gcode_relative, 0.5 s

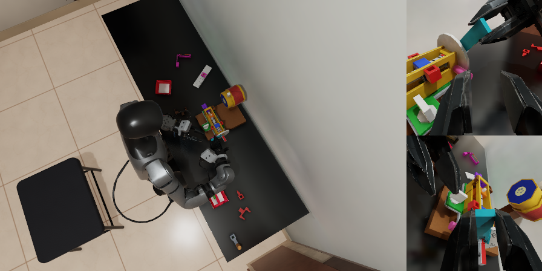R 258 -71 154, 17 96 -23, 71 4 71, 18. L 219 -32 126, 68 -72 -13, -72 -69 0, 29. Camera 87 -322 1257, 12 25 -96, 90 -44 0

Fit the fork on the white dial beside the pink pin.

T1 G91 G1 X5.1 Y1.0 Z-5.5 A-0.1 B-0.2 C0.2 S0.0
